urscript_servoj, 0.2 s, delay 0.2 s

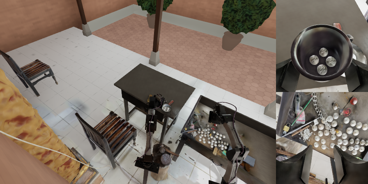R joints 21 117 128 -66 9 14, 453 -154 239, 59 6 -81, 8 -100 -1, 42. L joints 11 133 97 23 37 8, 640 334 125, 88 -45 -18, -45 -89 0, 76. Camera -433 259 1379, 66 21 -72, 30 -95 0
servoj([0.3740, 2.0358, 2.2357, -1.1540, 0.1628, 0.2420]) # right
rq_move(131) # right
servoj([0.1954, 2.3278, 1.6915, 0.4043, 0.6498, 0.1414]) # left
rq_move(31) # left

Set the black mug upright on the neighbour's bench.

rq_move(132) # right
servoj([0.2193, 2.4905, 1.7805, 0.4827, 0.5364, 0.1132]) # left
rq_move(151) # left
